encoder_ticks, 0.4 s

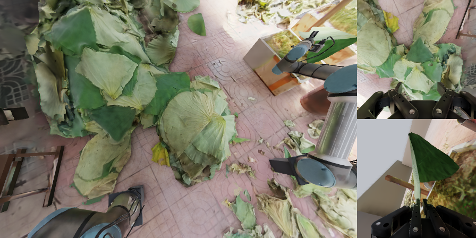R joints 75 -25 62 -207 -133 -103, 861 -835 359, 51 -85 -13, -37 -7 -93, 11. L joints 71 -126 111 -103 -82 -15, 376 605 615, 49 -1 -87, 3 100 1, 88. Camera 261 283 826, 27 -12 -96, -16 -98 8
2898,1760,2759,-304,529,875,11,2857,611,3309,880,1121,1883,88

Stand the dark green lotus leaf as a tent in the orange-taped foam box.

2903,1767,2750,-299,525,866,10,2857,611,3309,880,1121,1883,88
